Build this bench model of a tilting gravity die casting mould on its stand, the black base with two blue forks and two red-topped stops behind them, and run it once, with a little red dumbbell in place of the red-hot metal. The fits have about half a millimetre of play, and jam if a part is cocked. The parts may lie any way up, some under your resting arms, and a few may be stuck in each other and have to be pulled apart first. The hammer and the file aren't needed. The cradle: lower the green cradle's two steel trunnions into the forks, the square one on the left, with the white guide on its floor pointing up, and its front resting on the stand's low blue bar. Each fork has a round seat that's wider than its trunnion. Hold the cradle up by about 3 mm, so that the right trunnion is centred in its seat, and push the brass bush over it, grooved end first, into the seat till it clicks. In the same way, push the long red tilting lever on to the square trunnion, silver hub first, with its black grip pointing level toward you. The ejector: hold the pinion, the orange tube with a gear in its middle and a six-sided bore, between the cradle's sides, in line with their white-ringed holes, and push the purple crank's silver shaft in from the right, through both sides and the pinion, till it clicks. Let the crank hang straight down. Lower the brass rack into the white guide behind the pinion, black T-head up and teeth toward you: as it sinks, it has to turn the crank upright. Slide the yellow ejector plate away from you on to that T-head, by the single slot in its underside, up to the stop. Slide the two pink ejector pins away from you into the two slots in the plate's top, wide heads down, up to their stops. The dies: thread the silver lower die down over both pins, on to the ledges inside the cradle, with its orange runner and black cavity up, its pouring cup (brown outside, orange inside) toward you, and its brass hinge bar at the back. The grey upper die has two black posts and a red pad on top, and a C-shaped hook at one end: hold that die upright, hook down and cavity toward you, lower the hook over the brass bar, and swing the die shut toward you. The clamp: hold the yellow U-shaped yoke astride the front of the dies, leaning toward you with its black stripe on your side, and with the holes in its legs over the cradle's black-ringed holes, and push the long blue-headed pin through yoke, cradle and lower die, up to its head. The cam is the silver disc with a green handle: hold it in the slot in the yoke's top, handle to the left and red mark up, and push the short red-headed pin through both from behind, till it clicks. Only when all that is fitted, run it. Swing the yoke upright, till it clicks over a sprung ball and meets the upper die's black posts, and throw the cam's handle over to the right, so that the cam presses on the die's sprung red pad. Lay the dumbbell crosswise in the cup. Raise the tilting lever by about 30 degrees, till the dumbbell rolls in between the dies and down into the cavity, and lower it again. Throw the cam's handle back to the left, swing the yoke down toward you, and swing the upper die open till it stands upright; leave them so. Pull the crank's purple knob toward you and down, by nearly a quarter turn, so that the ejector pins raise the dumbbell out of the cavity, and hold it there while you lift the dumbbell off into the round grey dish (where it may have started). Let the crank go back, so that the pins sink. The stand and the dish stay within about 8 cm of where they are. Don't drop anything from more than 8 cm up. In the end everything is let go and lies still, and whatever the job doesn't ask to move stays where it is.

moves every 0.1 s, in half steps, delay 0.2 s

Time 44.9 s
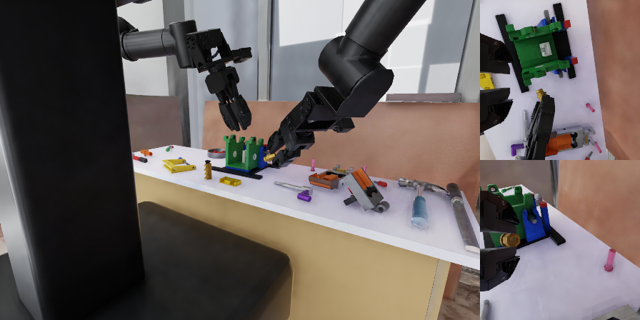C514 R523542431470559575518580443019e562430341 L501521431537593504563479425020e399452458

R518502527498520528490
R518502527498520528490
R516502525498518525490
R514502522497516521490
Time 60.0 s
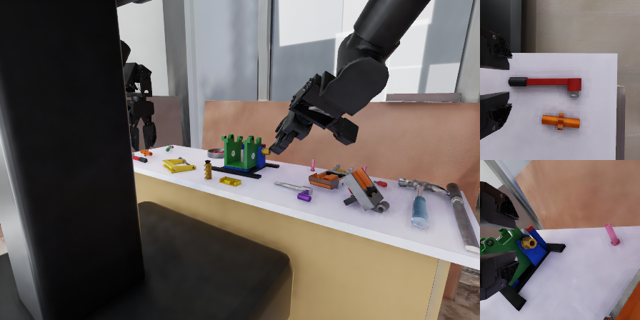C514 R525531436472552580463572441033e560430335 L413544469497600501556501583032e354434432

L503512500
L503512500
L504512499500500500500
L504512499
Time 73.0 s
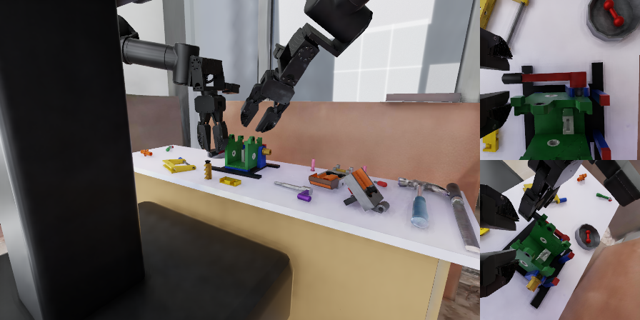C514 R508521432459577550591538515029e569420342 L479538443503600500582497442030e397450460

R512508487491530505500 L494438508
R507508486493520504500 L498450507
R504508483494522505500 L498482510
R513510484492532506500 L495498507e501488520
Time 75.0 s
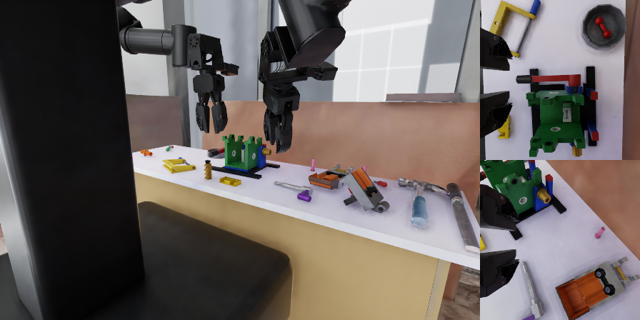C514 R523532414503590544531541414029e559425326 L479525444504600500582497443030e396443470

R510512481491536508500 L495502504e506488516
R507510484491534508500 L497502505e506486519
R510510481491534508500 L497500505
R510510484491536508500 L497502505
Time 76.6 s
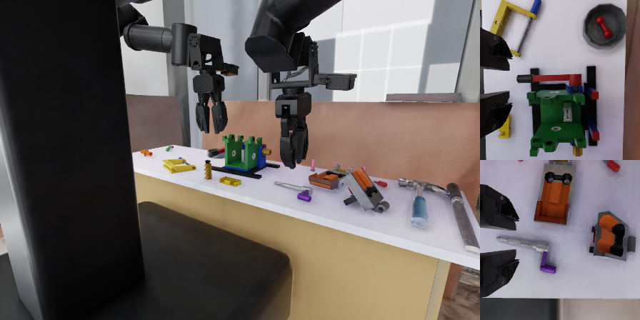C514 R535540400512599509440514421029e545440327 L479525444504600500582497443030e399439476

R505506493497514503500 L497502503
R506506492496516501500 L497502503
R502508490495516504500 L495502504e506490510
R504506492495514504500 L497500505e507488515
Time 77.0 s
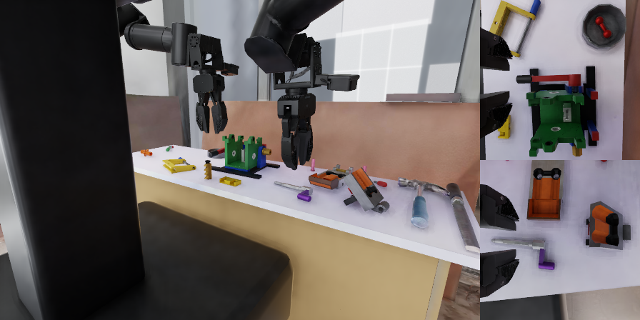C514 R536540398511599505432512427029e543441327 L479525444504600500582497442030e399438477

R505502496498508501500 L497500505
Re488506495 L497502505
Re488506495 L497502503
R495504497 L498500504
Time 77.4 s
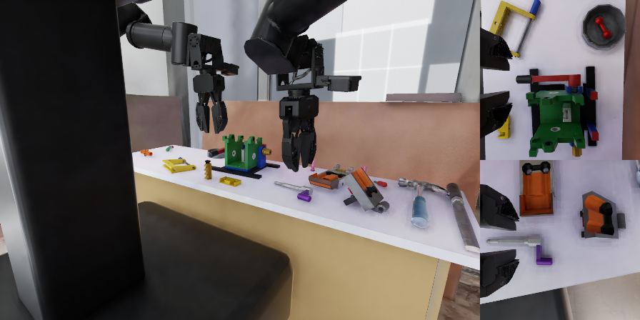C514 R537541397510599503427509432029e542442328 L479525444504600500582497443030e400437478

R496504498 L497500505
R497502500 L495502504
L497502503
L497502503
L497502503
L495502504
L495502504
L497500503
L497500503
L497502503
L497502503
L497502503
L497502503
L497502503
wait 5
R500506500
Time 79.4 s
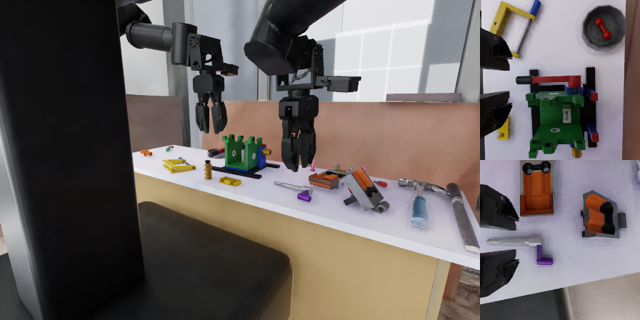C514 R537541397510600503427509433029e540443327 L478526444504600500582497443030e400437478

R500512500
R500514500499500498500
R502512499
R500512500499502498500
R501514502
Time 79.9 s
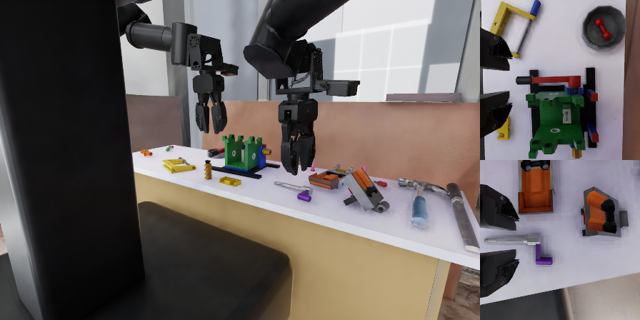C514 R536543397510600502427509433029e539444327 L478526444503600500582497443030e400437478

R503514503
R504512502
R504512502499502498500e483510501
R504512502e481512503
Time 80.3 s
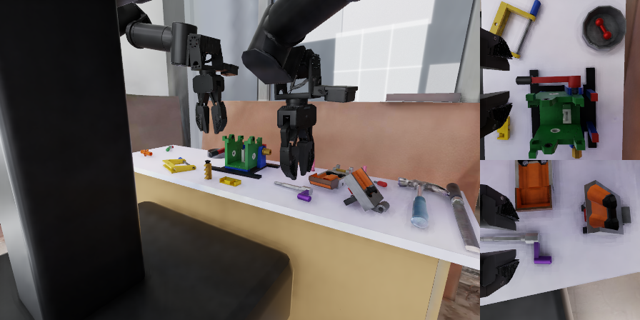C514 R536546397510599501426508433029e538445328 L478526444503600500582497443030e400437478

R499514498
R503512497
R502514499
R503514500
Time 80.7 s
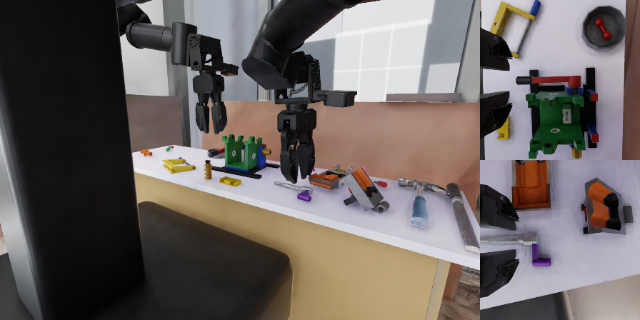C514 R536549397511599501426508434029e535447329 L478526444503600500582497443030e400437478

R503514500
R503512500
R504512502
R503514500
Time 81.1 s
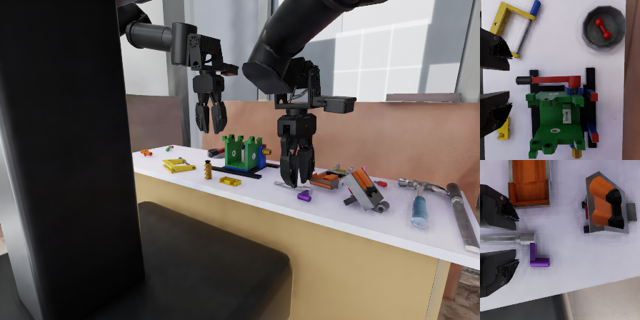C514 R537552397510599501426508434029e534447329 L478526444503600500582497443030e400437478

R503512500
R504512502
R503508500
R504502502
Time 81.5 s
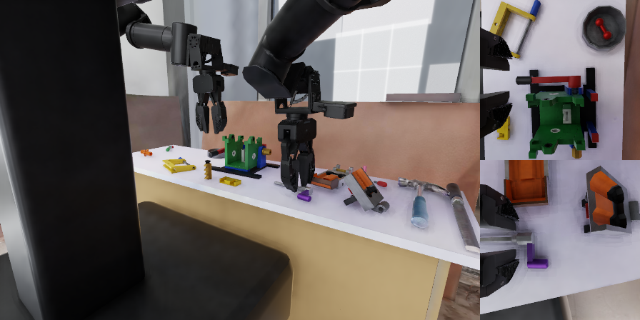C514 R537554397510599501426508434029e533448329 L478526444503600500582497443030e400437478

R503498503
hold
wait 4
R501500502500500500471
R501500502500500500471
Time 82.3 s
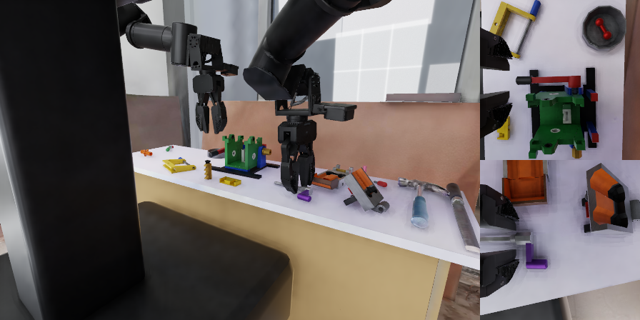C514 R537555397511599501426508434029e533448330 L478526444503600500582497443030e400437478

R500500500500500500481
R500500497500500500488
R500500497500500500488
R499500498500500500488
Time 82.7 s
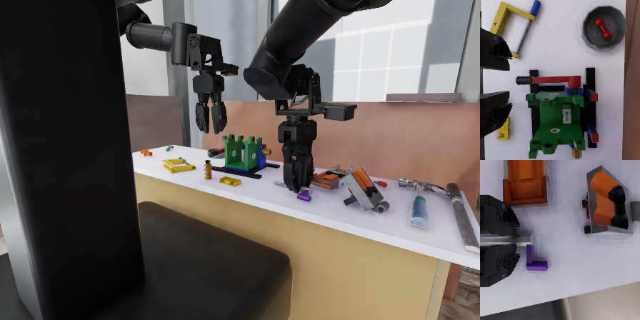C514 R537555397511599501426509434013e534448330 L478526444503600500582497443030e400437478

R500456497
R500410497
R498438504
R494482505
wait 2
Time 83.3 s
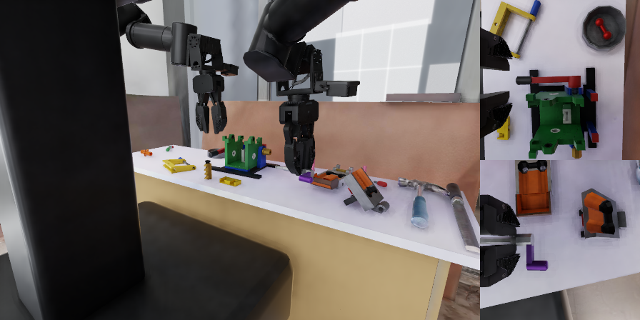C514 R537544397511599501426509434013e538445328 L478526444503600500582497443030e400437478

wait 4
L476504518497484500500
L452510533494470500500
L460508527496478501500
L463506524494480500500
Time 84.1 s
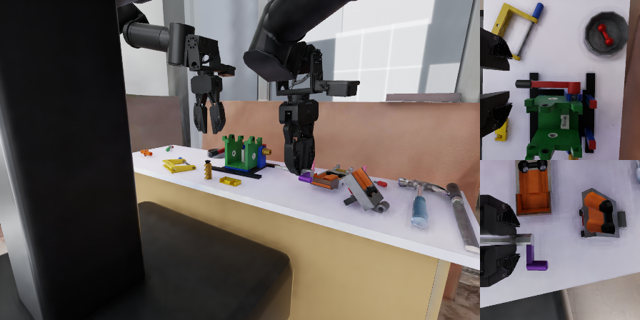C514 R537544397511599501426509434013e538445328 L475526447504600499586496449030e396436478

L456506532493472498500
L459506529496478501500
L463504524494478500500
L455506530493470498500
